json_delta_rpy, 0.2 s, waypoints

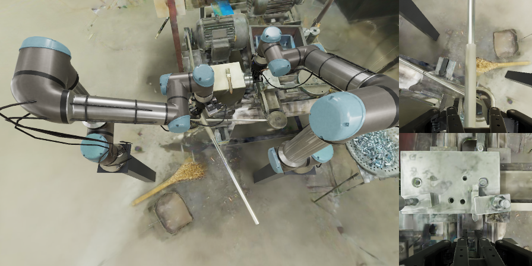R 415 -264 922, 0 0 -100, -99 -16 0, 14. L 189 11 968, 0 1 -100, -45 89 0, 40. Camera -237 12 1846, 34 2 -94, 1 -100 -2

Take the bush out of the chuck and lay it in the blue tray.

{"right": {"rotation": {"roll": 0.1, "pitch": 0.0, "yaw": 0.0}, "grip": 0.00}, "left": {"position": {"x": 0.0, "y": 0.1, "z": 4.9}, "rotation": {"roll": -0.3, "pitch": 0.2, "yaw": -0.3}, "grip": 0.45}}
